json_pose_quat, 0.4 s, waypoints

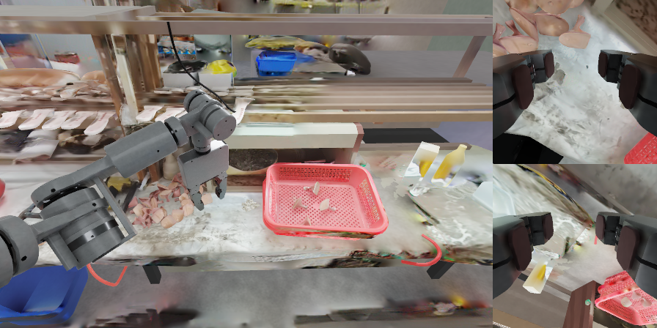R 420 -773 220, 37 -2 -93, -50 84 -21, 74. L 700 140 44, 22 5 -98, 56 -83 8, 78. Base. Camera 56 3 701, 80 0 -60, 0 -100 1
{"right": {"position": [0.420, -0.773, 0.220], "rotation": [0.179, -0.275, 0.943, -0.061], "gripper": 0.074}, "left": {"position": [0.700, 0.140, 0.044], "rotation": [0.010, 0.949, 0.295, 0.110], "gripper": 0.078}, "base": [0.000, 0.000, 0.000]}

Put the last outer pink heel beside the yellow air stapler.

{"right": {"gripper": 0.073}, "left": {"position": [0.705, 0.142, 0.021], "rotation": [0.009, 0.949, 0.294, 0.109]}}
